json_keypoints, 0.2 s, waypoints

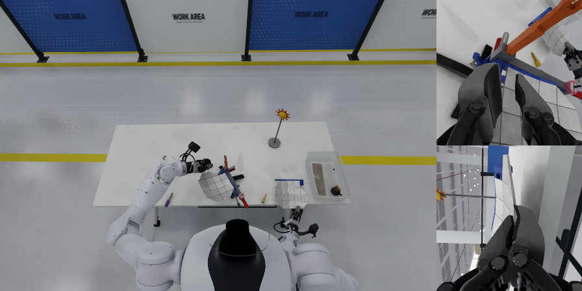R 352 -374 30, 91 -40 -3, -9 -12 -99, 2. L 500 103 252, 36 -84 -41, -65 -54 53, 13. Camera -94 26 1335, 55 3 -84, 2 -100 -3
{"right": {"points": [242.7, -325.8, 33.9, 353.3, -373.1, 40.8, 351.3, -375.7, 18.8]}, "left": {"points": [456.6, 203.2, 301.3, 489.2, 93.8, 260.8, 510.5, 111.5, 243.4]}}

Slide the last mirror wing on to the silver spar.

{"right": {"points": [241.8, -325.5, 43.6, 352.6, -372.4, 50.2, 350.9, -374.7, 30.4]}, "left": {"points": [456.7, 203.3, 301.2, 489.2, 93.8, 260.8, 510.4, 111.4, 243.4]}}
